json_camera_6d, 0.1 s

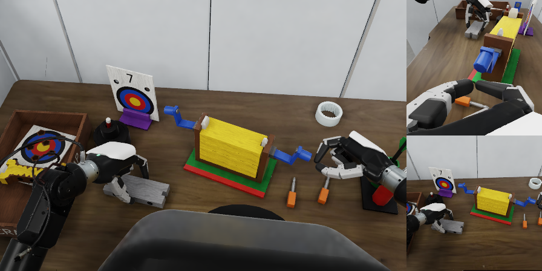R 251 63 826, -92 25 29, -3 -80 60, 3, tips -5 132 176, -4 153 173, -14 122 115, -33 124 111, -52 128 109. L -158 124 898, 43 71 56, 40 -71 58, 57, tips 10 103 184, 8 179 179, 17 123 114, 36 124 110, 55 128 108. Camera 815, 0 -61 -79
{"right": {"position": [0.251, 0.063, 0.826], "rotation": [-0.384, -0.550, -0.742, -0.029, -0.796, 0.605], "gripper": 0.003, "thumb": [-0.005, 0.132, 0.176], "index": [-0.004, 0.153, 0.173], "middle": [-0.014, 0.122, 0.115], "ring": [-0.033, 0.124, 0.111], "little": [-0.052, 0.128, 0.109]}, "left": {"position": [-0.158, 0.124, 0.898], "rotation": [-0.810, 0.028, 0.586, 0.398, -0.707, 0.585], "gripper": 0.057, "thumb": [0.010, 0.103, 0.184], "index": [0.008, 0.179, 0.179], "middle": [0.017, 0.123, 0.114], "ring": [0.036, 0.124, 0.110], "little": [0.055, 0.128, 0.108]}}

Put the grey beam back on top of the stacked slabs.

{"right": {"position": [0.251, 0.063, 0.826], "rotation": [-0.383, -0.550, -0.742, -0.029, -0.796, 0.605], "gripper": 0.003, "thumb": [-0.005, 0.132, 0.176], "index": [-0.004, 0.153, 0.173], "middle": [-0.014, 0.122, 0.115], "ring": [-0.033, 0.124, 0.111], "little": [-0.052, 0.128, 0.109]}, "left": {"position": [-0.130, 0.084, 0.869], "rotation": [-0.790, -0.020, 0.613, 0.445, -0.706, 0.551], "gripper": 0.038, "thumb": [0.010, 0.103, 0.184], "index": [0.008, 0.178, 0.179], "middle": [0.017, 0.123, 0.114], "ring": [0.036, 0.124, 0.110], "little": [0.055, 0.128, 0.108]}}
